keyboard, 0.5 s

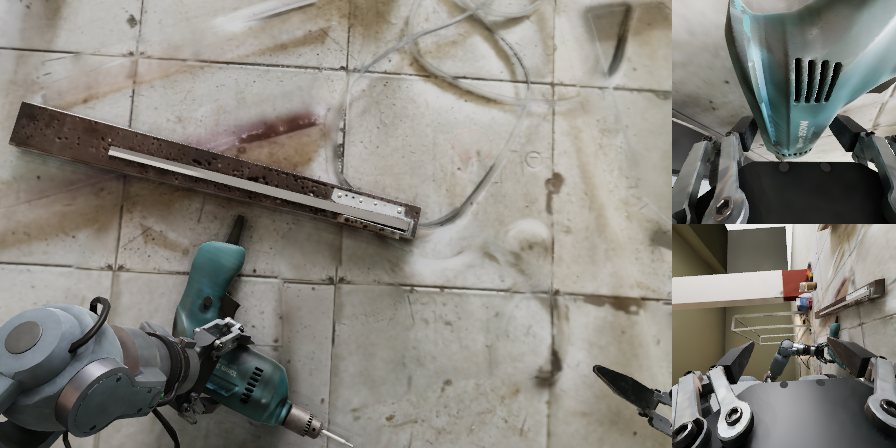R 256 426 -83, -85 -1 52, -1 100 0, 101. L -109 694 -123, 34 92 -19, 44 2 90, 82. Camera 716, 3 99 10, 100 -3 0

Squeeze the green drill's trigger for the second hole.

R> x1 L> d1 w1 z20
